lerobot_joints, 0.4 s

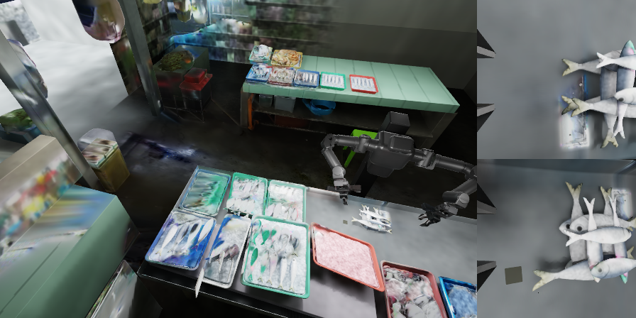R joints 69 -109 -56 -116 -40 25 50, 392 -234 163, -2 45 -89, 100 2 -1, 50. L joints 55 103 45 -122 35 37 -53, 380 295 168, 3 -31 -95, -100 -10 0, 49. Camera 1717 -632 1717, -66 -26 -71, -37 93 0
{"right_j1.pos": 69.5, "right_j2.pos": -108.6, "right_j3.pos": -56.4, "right_j4.pos": -116.2, "right_j5.pos": -40.5, "right_j6.pos": 25.3, "right_j7.pos": 50.2, "right_grip.pos": 47, "left_j1.pos": 54.7, "left_j2.pos": 102.9, "left_j3.pos": 44.8, "left_j4.pos": -122.0, "left_j5.pos": 35.0, "left_j6.pos": 36.5, "left_j7.pos": -53.0, "left_grip.pos": 46}

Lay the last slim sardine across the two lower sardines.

{"right_j1.pos": 67.5, "right_j2.pos": -99.4, "right_j3.pos": -54.5, "right_j4.pos": -114.7, "right_j5.pos": -33.9, "right_j6.pos": 19.5, "right_j7.pos": 57.3, "right_grip.pos": 47, "left_j1.pos": 54.7, "left_j2.pos": 102.9, "left_j3.pos": 44.8, "left_j4.pos": -122.0, "left_j5.pos": 35.0, "left_j6.pos": 36.5, "left_j7.pos": -53.0, "left_grip.pos": 47}
